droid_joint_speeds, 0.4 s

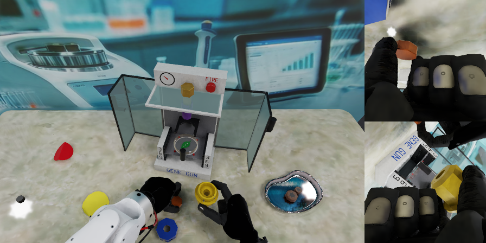R joints -101 -54 45 -90 -24 -16 -50, 366 -87 114, 45 89 0, -89 45 0, 43, tips -43 -95 214, -42 -161 211, -15 -109 143, -2 -110 132, 8 -111 124. L joints 94 -70 -57 -98 72 4 -21, 399 7 23, 2 -57 -82, 100 5 -1, 29, tips -27 106 210, -28 158 208, -10 112 139, 3 112 130, 13 114 120. Camera 74 -14 715, 70 0 -72, -1 -100 0

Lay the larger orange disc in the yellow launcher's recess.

[0.00, 0.00, 0.00, 0.00, 0.00, 0.00, 0.00, 0.72, 0.000, 0.000, 0.000, 0.000, 0.000, 0.000, 0.000, 0.000, 0.000, 0.000, 0.000, 0.000, 0.000, 0.000, 0.000, 0.00, 0.02, 0.01, -0.60, 0.05, 0.19, -0.56, 0.85, 0.000, 0.000, 0.000, 0.000, 0.000, 0.000, 0.000, 0.000, 0.000, 0.000, 0.000, 0.000, 0.000, 0.000, 0.000]
